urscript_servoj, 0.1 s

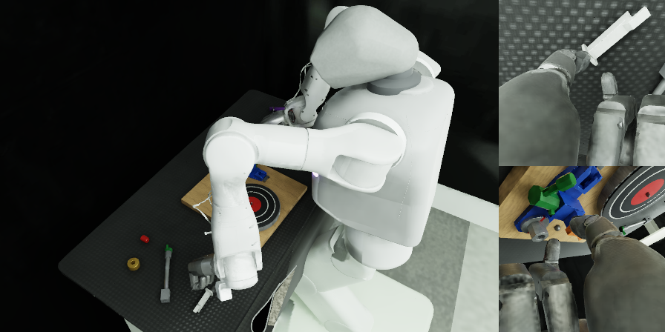R joints 115 -28 -74 105 -53 -49 -9, 409 -98 111, 5 48 -88, -100 3 -3, 23, tips -42 -80 195, -38 -109 194, -21 -77 97, -3 -80 91, 17 -87 79. L joints 108 -28 -109 104 -78 -59 -35, 278 448 58, -3 26 -96, 100 8 -1, 24, tips -43 84 194, -41 113 193, -20 80 101, 0 82 92, 19 85 84. Camera -75 837 1086, 35 -61 -71, -86 -51 1
servoj([2.0095, -0.4865, -1.2884, 1.8403, -0.9235, -0.8577, -0.1495]) # right
rq_move(194) # right
set_thumb([-0.042, -0.080, 0.195]) # right
set_index([-0.038, -0.109, 0.194]) # right
set_middle([-0.021, -0.077, 0.097]) # right
set_ring([-0.003, -0.080, 0.091]) # right
set_little([0.017, -0.087, 0.079]) # right
servoj([1.8930, -0.4961, -1.9043, 1.8169, -1.3635, -1.0378, -0.6145]) # left
rq_move(194) # left
set_thumb([-0.043, 0.084, 0.194]) # left
set_index([-0.041, 0.113, 0.193]) # left
set_middle([-0.020, 0.080, 0.101]) # left
set_ring([0.000, 0.082, 0.092]) # left
set_little([0.019, 0.085, 0.084]) # left

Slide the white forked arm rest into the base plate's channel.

servoj([2.0090, -0.4878, -1.2873, 1.8403, -0.9256, -0.8566, -0.1508]) # right
rq_move(188) # right
set_index([-0.038, -0.108, 0.194]) # right
servoj([1.8267, -0.5489, -1.8616, 1.7301, -1.4672, -1.0388, -0.6491]) # left
rq_move(185) # left
set_thumb([-0.043, 0.085, 0.194]) # left
